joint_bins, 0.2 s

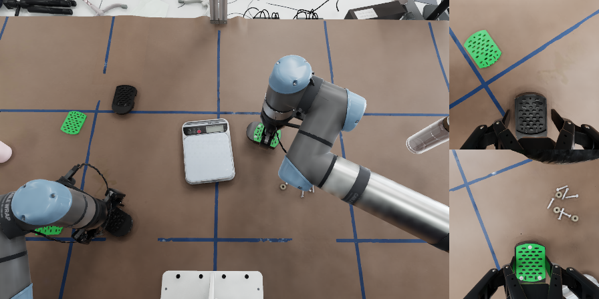R joints 37 -52 84 -85 114 172, 503 -159 42, 0 -1 -100, -94 35 0, 65. L joints -18 -96 -112 -107 -102 -135, 260 290 14, 0 -1 -100, 84 -54 1, 88. Camera 192 -21 786, 33 -1 -94, 0 -100 1

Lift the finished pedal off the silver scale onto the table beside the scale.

127 128 124 132 128 129 144 128 128 128 128 128 128 255
